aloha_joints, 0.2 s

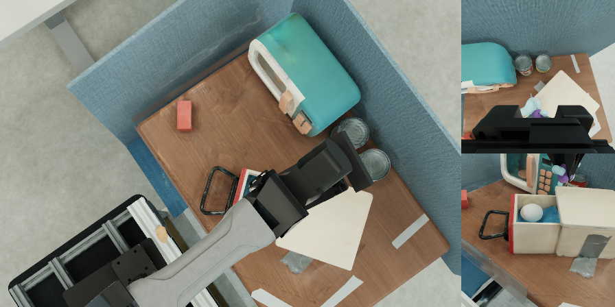R joints 3 90 70 -42 6 9, 349 6 144, 49 -8 -87, -14 -99 2, 19. Camera 208 28 1029, 8 12 -99, 82 -57 0
[0.052, 1.563, 1.230, -0.734, 0.109, 0.158, 0.26]

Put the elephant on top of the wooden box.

[-0.044, 1.561, 1.205, -0.674, 0.018, 0.025, 0.11]
